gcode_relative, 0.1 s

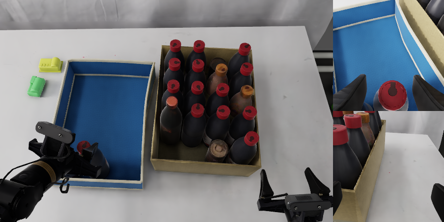R 180 -294 166, 97 2 -26, 2 -100 2, 100. L 253 184 209, 69 -31 -65, -41 -91 0, 53. Camera -3 0 865, 46 -2 -89, -2 -100 1

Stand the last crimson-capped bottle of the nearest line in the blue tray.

T2 G91 G1 X-0.3 Y-8.8 Z7.6 A0.1 B0.0 C-1.1 S54.1
